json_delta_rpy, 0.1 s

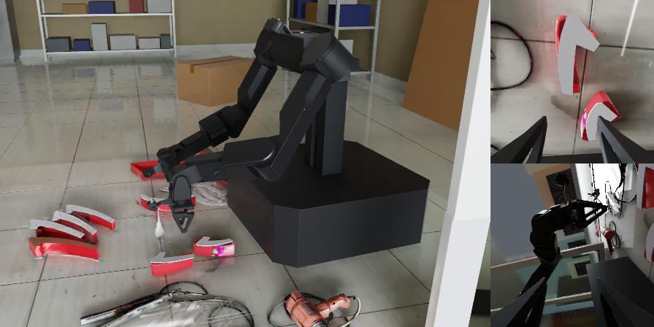R 541 -112 250, -1 100 0, -24 0 -97, 54. L 575 126 158, -1 -2 -100, -5 -100 2, 54. Base. Camera 869 1532 892, -32 -88 -34, -94 34 0

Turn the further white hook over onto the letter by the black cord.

{"left": {"position": {"x": -0.2, "y": 1.0, "z": -0.5}, "rotation": {"roll": 0.3, "pitch": -0.1, "yaw": -0.3}, "grip": 0.55}}
